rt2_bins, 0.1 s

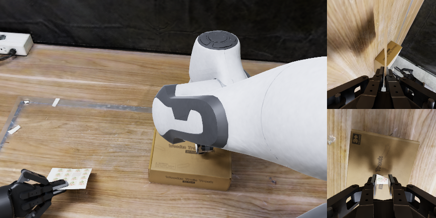R 588 -57 113, 1 -1 -100, -99 -15 -1, 21. L 449 265 92, 56 -76 -31, 57 9 82, 2. Camera 126 -1 804, 63 5 -77, 10 -100 1

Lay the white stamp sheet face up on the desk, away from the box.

0 129 127 128 128 128 128 255 128 139 127 128 131 128 255
